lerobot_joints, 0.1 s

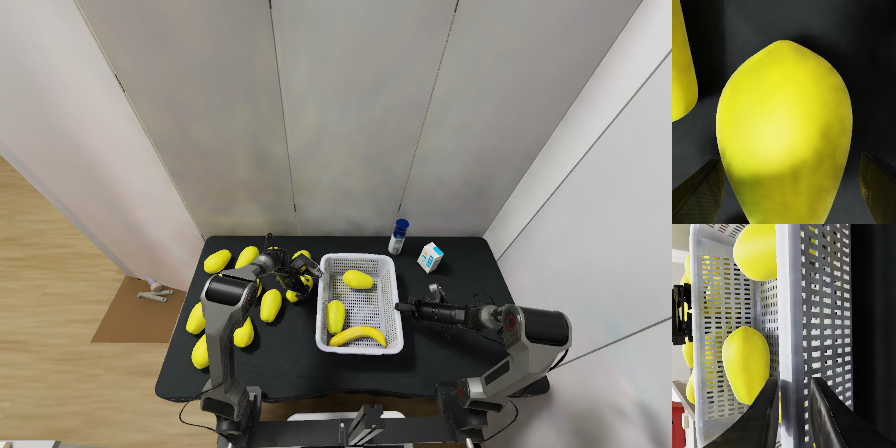R joints -8 95 -22 95 53 -79, 260 -166 104, 38 76 -52, -3 -55 -83, 14. L joints -15 116 -69 -15 42 40, 360 173 40, 4 -20 -98, -69 -72 12, 76. Camera -125 70 977, 64 -3 -76, -2 -100 3
{"right_j1.pos": -8.4, "right_j2.pos": 94.8, "right_j3.pos": -21.5, "right_j4.pos": 95.1, "right_j5.pos": 53.1, "right_j6.pos": -79.3, "right_grip.pos": 14, "left_j1.pos": -14.9, "left_j2.pos": 115.9, "left_j3.pos": -68.7, "left_j4.pos": -15.3, "left_j5.pos": 42.2, "left_j6.pos": 40.0, "left_grip.pos": 77}

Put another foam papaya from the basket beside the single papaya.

{"right_j1.pos": -8.5, "right_j2.pos": 94.7, "right_j3.pos": -21.5, "right_j4.pos": 95.0, "right_j5.pos": 52.6, "right_j6.pos": -78.8, "right_grip.pos": 5, "left_j1.pos": -15.1, "left_j2.pos": 111.6, "left_j3.pos": -70.4, "left_j4.pos": -13.3, "left_j5.pos": 47.8, "left_j6.pos": 39.1, "left_grip.pos": 77}
